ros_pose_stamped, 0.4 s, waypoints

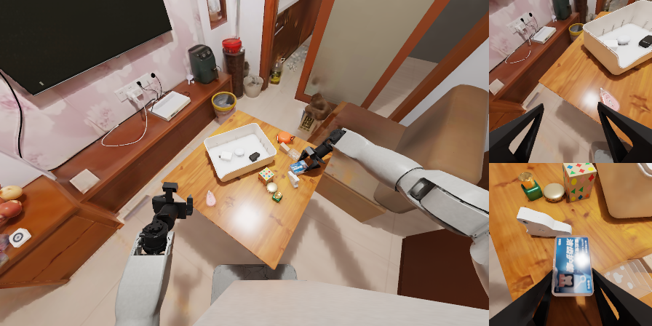R 612 -246 28, -25 62 -74, 93 37 0, 58. L 402 322 137, 79 8 -60, -2 -99 -15, 89. Base. Head 0 57. Camera 160 62 753, 54 0 -84, -1 -100 0
right_pose: {position: {x: 0.6125, y: -0.2459, z: 0.0282}, orientation: {x: -0.522, y: -0.774, z: -0.199, w: 0.297}}
right_gripper: {position: 0.0585}
left_pose: {position: {x: 0.4024, y: 0.3218, z: 0.1367}, orientation: {x: -0.894, y: 0.041, z: -0.441, w: 0.063}}
left_gripper: {position: 0.0890}
base: {forward: 0.0000, left: 0.0000, turn_left: 0.000}
head: {pan: 0.000, tilt: 0.994}

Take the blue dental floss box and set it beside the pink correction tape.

right_pose: {position: {x: 0.6058, y: -0.2462, z: 0.0298}, orientation: {x: -0.522, y: -0.774, z: -0.199, w: 0.297}}
right_gripper: {position: 0.0514}
left_pose: {position: {x: 0.4029, y: 0.3118, z: 0.1376}, orientation: {x: -0.894, y: 0.057, z: -0.442, w: 0.051}}
base: {forward: -0.0001, left: 0.0003, turn_left: 0.000}
